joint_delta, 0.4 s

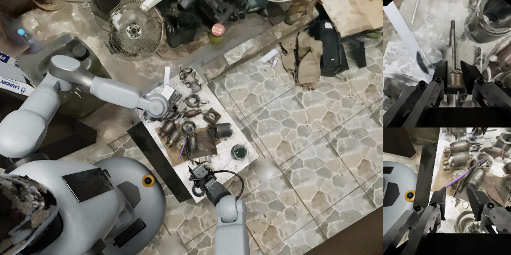R joints 15 27 -85 101 43 0 -37, 366 -106 166, 0 71 -71, 100 1 1, 33. L joints 18 -50 45 -94 -115 12 -71, 486 195 51, 35 12 -93, 32 -95 0, 23. Camera 306 -146 1288, 14 15 -98, 79 -62 2

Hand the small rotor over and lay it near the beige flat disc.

R500500500500500500500501 L466549522391527621549477
